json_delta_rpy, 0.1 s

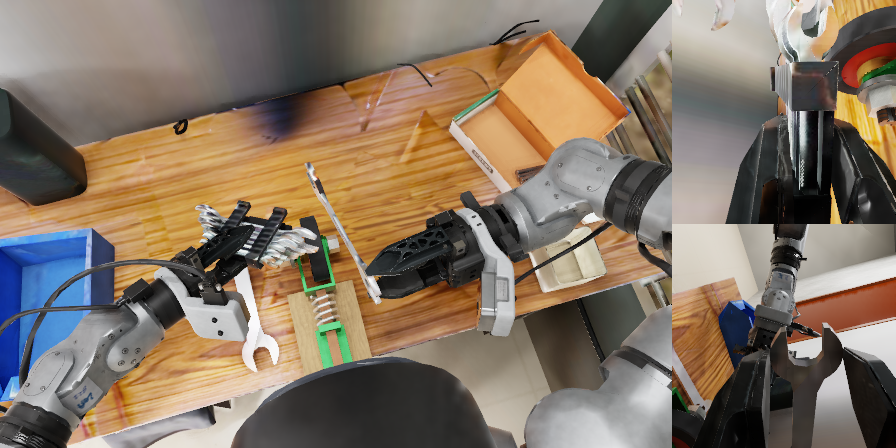R 182 -52 202, -12 99 -1, 27 5 96, 39. L 283 62 107, 46 -85 -27, -52 -1 -85, 19. Camera 87 15 698, 30 -8 -95, -27 -96 0

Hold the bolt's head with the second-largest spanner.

{"right": {"position": {"x": 0.0, "y": -2.2, "z": -1.0}, "rotation": {"roll": -0.4, "pitch": 2.7, "yaw": -0.8}, "grip": 0.00}, "left": {"position": {"x": 2.8, "y": 2.0, "z": -0.9}, "rotation": {"roll": 0.5, "pitch": 1.9, "yaw": 1.6}, "grip": 0.00}}
